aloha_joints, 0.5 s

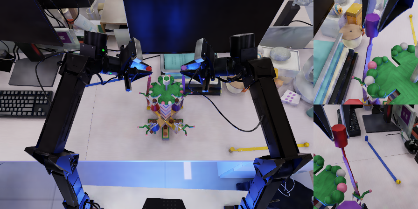R joints 11 112 122 -54 -62 -41, 421 -57 349, 14 93 -34, 99 -15 0, 18. L joints -13 111 126 -61 54 43, 416 61 349, 18 -89 -43, -98 -20 0, 17. Camera 13 3 945, 43 4 -90, 4 -100 -3
[-0.232, 1.935, 2.196, -1.060, 0.941, 0.744, 0.20, 0.196, 1.949, 2.127, -0.941, -1.076, -0.722, 0.20]

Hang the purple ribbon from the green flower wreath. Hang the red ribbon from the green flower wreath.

[-0.257, 1.882, 2.107, -0.995, 0.921, 0.707, 0.04, 0.196, 1.949, 2.127, -0.940, -1.074, -0.723, 0.05]
